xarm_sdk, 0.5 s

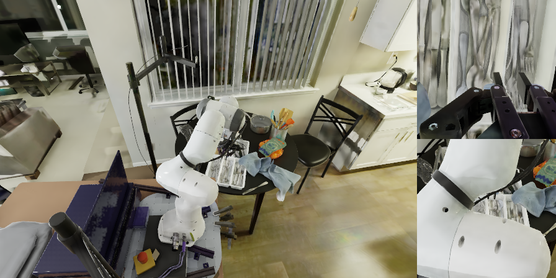R 557 -224 134, -13 17 -98, 20 97 14, 24. Camera -489 -61 1211, 76 -4 -65, -5 -100 0
arm.set_servo_cartesian([557.3, -224.4, 133.8, 171.7, -8.9, 169.8])
arm.set_gripper_position(234)

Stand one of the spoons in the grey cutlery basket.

arm.set_servo_cartesian([558.0, -248.6, 104.2, 177.4, -12.5, 169.7])
arm.set_gripper_position(236)
